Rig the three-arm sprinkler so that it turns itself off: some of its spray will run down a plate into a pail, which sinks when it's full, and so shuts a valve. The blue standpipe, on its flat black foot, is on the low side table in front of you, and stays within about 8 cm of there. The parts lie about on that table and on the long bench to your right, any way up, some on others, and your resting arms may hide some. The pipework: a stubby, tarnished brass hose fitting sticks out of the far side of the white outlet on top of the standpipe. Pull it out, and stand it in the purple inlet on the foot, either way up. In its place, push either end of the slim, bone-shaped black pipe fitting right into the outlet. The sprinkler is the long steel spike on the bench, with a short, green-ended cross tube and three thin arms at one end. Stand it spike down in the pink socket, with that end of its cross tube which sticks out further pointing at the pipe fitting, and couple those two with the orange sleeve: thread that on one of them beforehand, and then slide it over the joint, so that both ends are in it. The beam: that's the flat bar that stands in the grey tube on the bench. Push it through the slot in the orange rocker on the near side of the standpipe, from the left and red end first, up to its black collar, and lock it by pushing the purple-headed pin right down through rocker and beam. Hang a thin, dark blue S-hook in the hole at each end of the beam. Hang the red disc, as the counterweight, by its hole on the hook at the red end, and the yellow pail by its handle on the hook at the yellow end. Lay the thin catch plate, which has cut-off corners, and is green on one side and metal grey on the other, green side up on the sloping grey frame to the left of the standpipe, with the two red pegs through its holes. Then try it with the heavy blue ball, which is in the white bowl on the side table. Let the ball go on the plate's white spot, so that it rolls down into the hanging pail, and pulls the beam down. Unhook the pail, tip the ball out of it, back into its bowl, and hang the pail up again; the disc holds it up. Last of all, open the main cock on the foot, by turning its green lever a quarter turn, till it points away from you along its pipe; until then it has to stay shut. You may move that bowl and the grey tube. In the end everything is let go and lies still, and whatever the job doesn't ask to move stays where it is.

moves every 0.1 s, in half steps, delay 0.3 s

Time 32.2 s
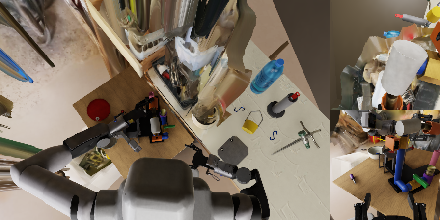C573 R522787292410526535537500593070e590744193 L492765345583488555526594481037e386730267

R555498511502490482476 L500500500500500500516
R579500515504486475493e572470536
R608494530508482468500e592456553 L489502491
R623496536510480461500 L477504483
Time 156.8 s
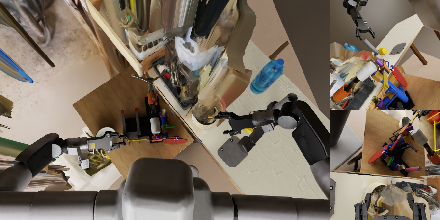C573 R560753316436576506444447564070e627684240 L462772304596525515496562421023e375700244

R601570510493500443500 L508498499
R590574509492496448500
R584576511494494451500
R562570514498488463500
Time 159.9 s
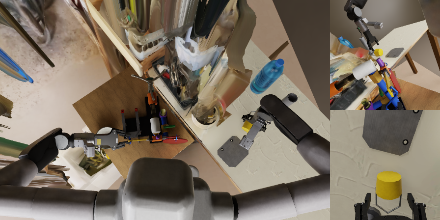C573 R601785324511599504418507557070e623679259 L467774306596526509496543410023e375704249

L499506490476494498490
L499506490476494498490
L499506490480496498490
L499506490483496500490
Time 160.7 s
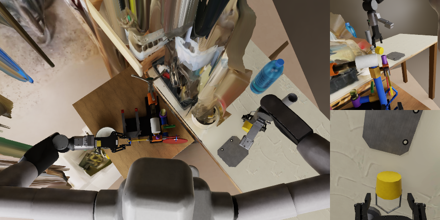C573 R601785324511599504418507557070e623679259 L466776303596525509505514401023e375704248

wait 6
R499508498501500502500
R499516496504502505500
R498532494505502509500e516536480
R497544492506502511500
R498546494503502508500
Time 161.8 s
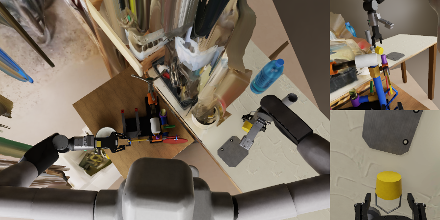C573 R601785325510599505418506557070e623680259 L466776303596525508505513401023e375704248

R501544496
R502536499
R502528499e500514513
R500514500498500501460e503514503
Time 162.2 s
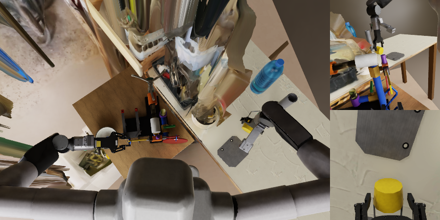C573 R601793324505600508418499558070e625686256 L466776303596525508505513401023e375704248

R499506496498500501460
R499502498500500500460
R499502498500500500460
R499502498500500500460
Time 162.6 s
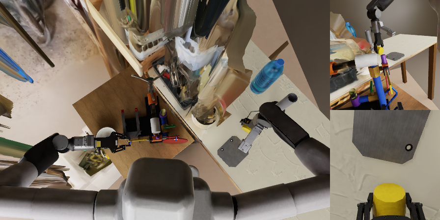C573 R601798324505600508418500558060e625687259 L466776303596525508505513401023e375704248

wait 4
R499488498 L500500500500500500514
R499476498 L500500500500500500512
R496452501 L500500500500500500510
R497438503
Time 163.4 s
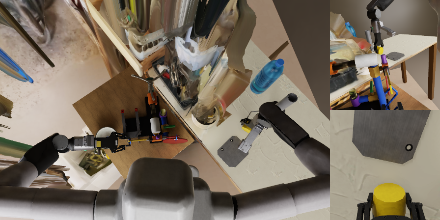C573 R601797324506600508418500558060e625687258 L466776303596525508505513401023e375704248

R507434502502492499490 L487496498
R517438494501486496490 L474492498
R516422492504480492490 L452484502499498503488
R511406494506474494490 L438476505501498502488
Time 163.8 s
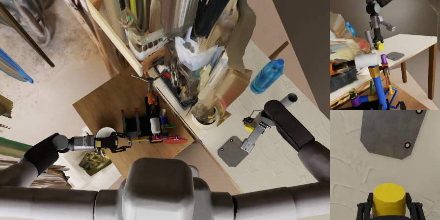C573 R602788323506600506418502557060e626689253 L466776303596525508505513401034e375704247

R489398506515470499490 L448456527500492500492
R476394515522470501490 L465442546496488501500
R460376518528464503490e480378450 L490420569495482498500
R445358525536460507490e476382436 L507406587494476494500
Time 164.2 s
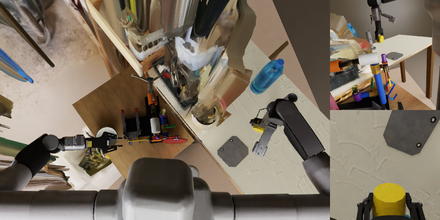C573 R605774320511599507410506543060e628694243 L457772303596525509506512401023e375700244

R442370527538464506490 L521402592494474494500
R425396533537468510490 L528404594494474494500
R409412538539470514490 L537404593495476491500
R402418542539470516490 L541406594494476489500
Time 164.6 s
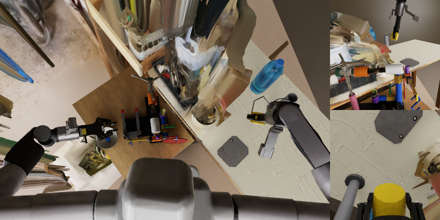C573 R595753324502596527402496520060e626681235 L455757318594524522522505403023e375697239

R394430543539470516490 L547408592496476489500
R391438546540470518490 L550410590497476491500
R387446546538472519490 L557414590499480490500
R387452546538474517490 L559414590500482489500
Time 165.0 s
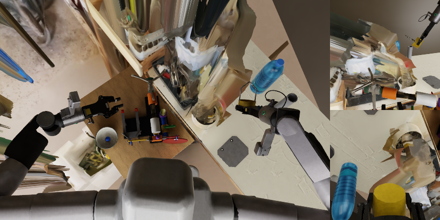C573 R577736332485585550401485496060e626684231 L461739338589520540541497409023e375698242

R381462548537472515490 L558428582500486489500
R379468548535474515490 L555438574505488490500
R377476549535474515490 L541460551504494492500
R375482548535476515490 L529474528502498495500e512526536
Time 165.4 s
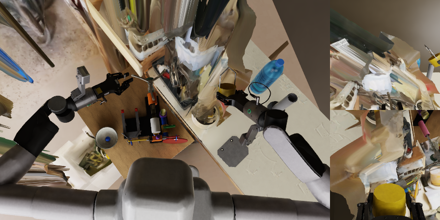C573 R556726343465565567406479472060e628696239 L471724358583515554555491417023e375703252

R375494550534478512490 L512488515e507520514
R376500552533478510490e437610587 L505498502
R379512553532482508490e429596577
R382522556531486504490
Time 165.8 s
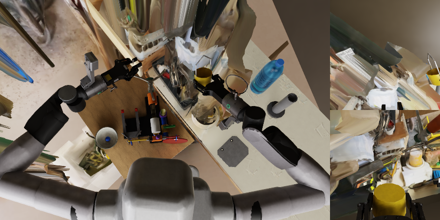C573 R533721354450542576414484452060e624717256 L479716367581510558559490420023e378707262

R388536556529488498490
R397540557530490494490
R415548548523496492490
R432548543518500492490
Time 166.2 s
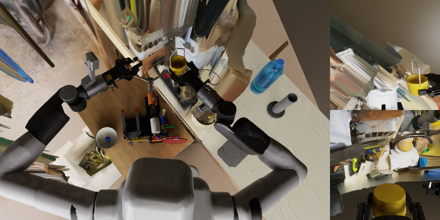C573 R510723367441521578420497441060e611735271 L479716367581510558559490420023e378708263

R455534528513500494490
R472524518509500495490
R486508509
R494502502
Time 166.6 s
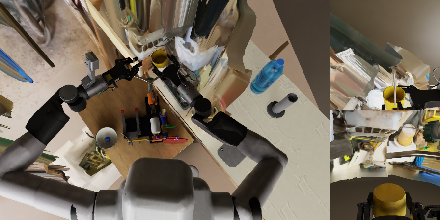C573 R495731377441511580421512440060e600741280 L479716367581510558559490420023e378708263

hold
hold
hold
L510500509
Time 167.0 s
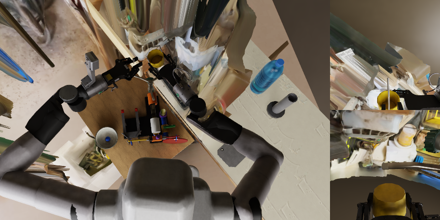C573 R492733378441509580421515440060e597742282 L479716367581510558559490420023e378708263

L519502517
L530502526501500496500
L536504530
L533504527
L527502522499498498500
L513500512501498497478
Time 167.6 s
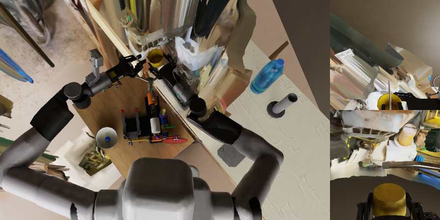C573 R492733379441509580421515440060e597742282 L483717371581509558559489420023e380710268

L505500502499500498478
L501502502500500500488
L500502500
hold
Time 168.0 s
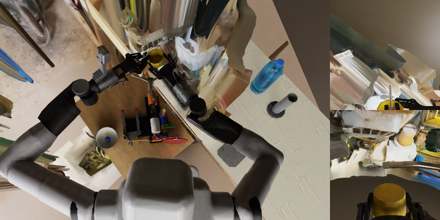C573 R493733379441509580421515440060e597742282 L487717374580508559560488420008e383713273

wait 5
R500500500500500500514
R500500500500500500511
R500500500500500500509
hold
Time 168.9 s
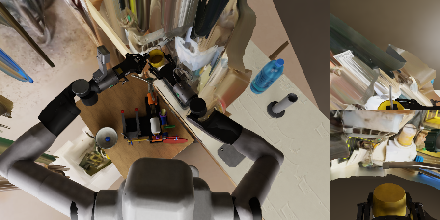C573 R493733378441509580421515440060e597742282 L487717375580508559560489420004e383713273

hold
hold
hold
hold
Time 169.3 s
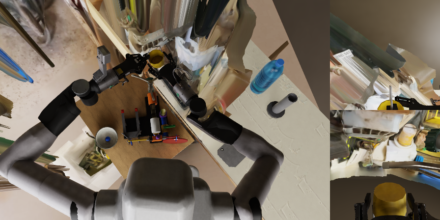C573 R493733378441509580421515440069e598742281 L488718374580508559559488420004e383713273

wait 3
R509498489
R517498477
R532498459
R542496445
R540474463496498501478
R533456486492496503478e533466491
R544426504489498506486e530458502 L491500493498502501497
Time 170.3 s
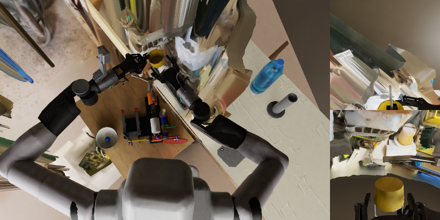C573 R497732373441509580421515440069e602740278 L488718374580508559559489420004e383713273

R555408511486498507500 L480498486
R569410504481504507500 L458498466497508503497
R581424495475508509500 L441502446495514504497
R593448481469514509500 L419512433492514507497
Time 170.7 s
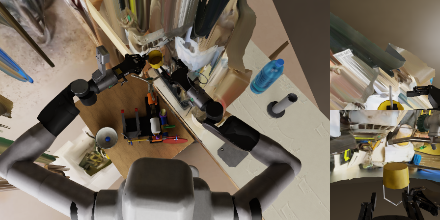C573 R505722369438514577423507437049e609734274 L486718374581509558559488420004e382712271

R605464474467520507500 L410518419491516510497
R611488461463524509500 L412528412493518509497
R620506454458526508500 L418536410492518507497
R620528450455530505500 L425548407492516507497
